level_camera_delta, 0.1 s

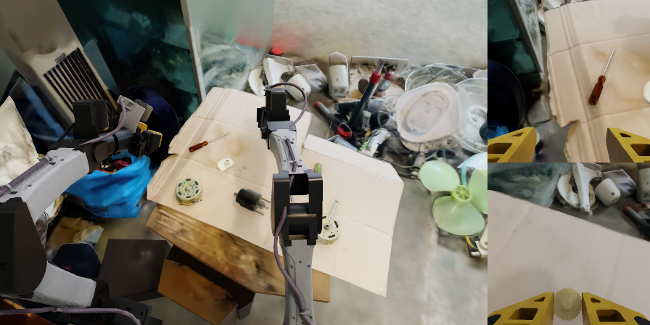R 91 737 653, 2 60 80, 100 0 -2, 17. L -257 637 499, 44 59 68, 83 1 -55, 47. Camera 811, 0 85 53, 100 0 0

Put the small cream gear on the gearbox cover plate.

R472465467502509501496 L500500500500500500499
